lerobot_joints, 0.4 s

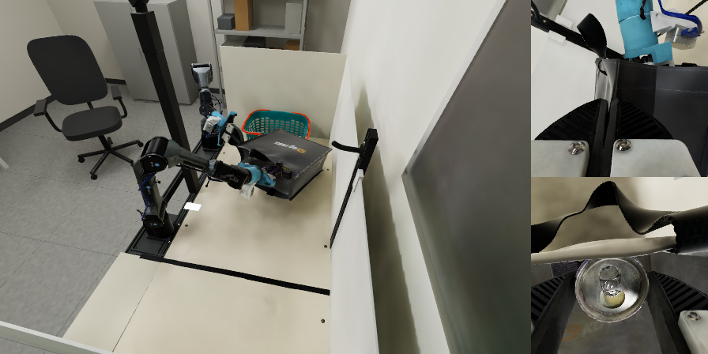R joints 17 99 -61 71 46 84, 348 -5 128, 22 78 -59, -92 37 14, 58. L joints -67 56 -23 -61 -32 116, 234 44 239, 78 -61 -15, -38 -27 -88, 0. Camera 500 -743 839, -14 70 -70, 98 20 0
{"right_j1.pos": 16.6, "right_j2.pos": 99.2, "right_j3.pos": -61.5, "right_j4.pos": 70.6, "right_j5.pos": 45.8, "right_j6.pos": 83.7, "right_grip.pos": 62, "left_j1.pos": -67.2, "left_j2.pos": 55.6, "left_j3.pos": -22.7, "left_j4.pos": -60.7, "left_j5.pos": -31.8, "left_j6.pos": 115.8, "left_grip.pos": 0}

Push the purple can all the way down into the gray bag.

{"right_j1.pos": 18.7, "right_j2.pos": 97.5, "right_j3.pos": -66.6, "right_j4.pos": 61.5, "right_j5.pos": 46.1, "right_j6.pos": 95.9, "right_grip.pos": 54, "left_j1.pos": -61.5, "left_j2.pos": 51.7, "left_j3.pos": -24.4, "left_j4.pos": -58.9, "left_j5.pos": -25.9, "left_j6.pos": 114.1, "left_grip.pos": 0}
